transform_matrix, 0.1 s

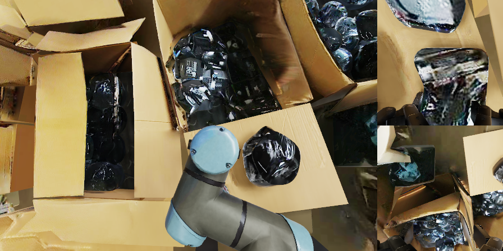R 378 -285 610, 48 1 -88, 2 100 2, 87. L 449 192 248, 0 0 -100, 18 98 0, 64. Camera 454 196 847, 12 12 -99, 1 -99 -12
right matrix: -0.878 0.019 0.479 0.378 0.027 1.000 0.009 -0.285 -0.479 0.020 -0.878 0.610; gripper: 0.087
left matrix: -0.984 0.177 -0.003 0.449 0.177 0.984 0.004 0.192 0.004 0.004 -1.000 0.248; gripper: 0.064

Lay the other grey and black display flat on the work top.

left matrix: -0.984 0.176 -0.007 0.447 0.176 0.984 0.002 0.192 0.008 0.001 -1.000 0.247; gripper: 0.044
